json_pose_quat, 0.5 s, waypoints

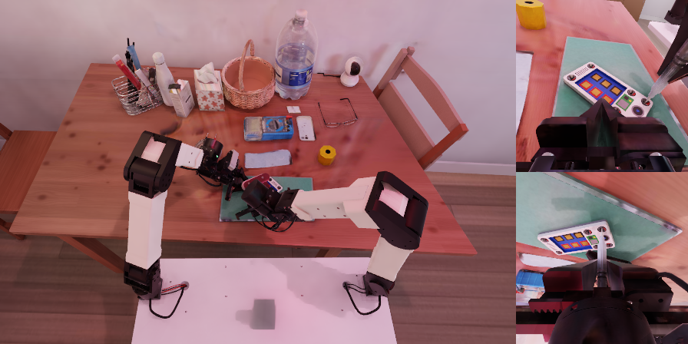R 245 14 74, 56 24 -79, -43 90 -3, 11. L 311 24 25, -21 -89 -41, -97 15 17, 0. Camera -165 32 923, 51 -2 -86, -1 -100 2
{"right": {"position": [0.245, 0.014, 0.074], "rotation": [0.320, -0.215, 0.921, 0.058], "gripper": 0.011}, "left": {"position": [0.311, 0.024, 0.025], "rotation": [0.455, 0.581, -0.607, 0.296], "gripper": 0.000}}

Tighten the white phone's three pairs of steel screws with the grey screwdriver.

{"right": {"position": [0.247, 0.012, 0.093], "rotation": [0.319, -0.157, 0.934, 0.043], "gripper": 0.000}, "left": {"position": [0.313, 0.026, 0.017], "rotation": [0.442, 0.589, -0.611, 0.291]}}
